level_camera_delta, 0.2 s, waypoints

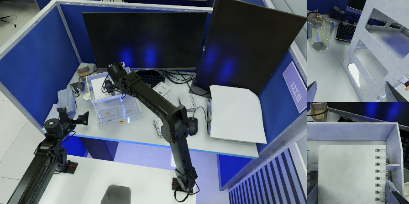R -169 677 664, -23 67 70, 95 0 31, 81. L -386 801 563, 32 22 92, 91 -36 -23, 89. Camera 929, 0 78 62, 100 0 0

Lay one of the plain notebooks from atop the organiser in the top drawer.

R500478502500501500490 L500500500500500500500
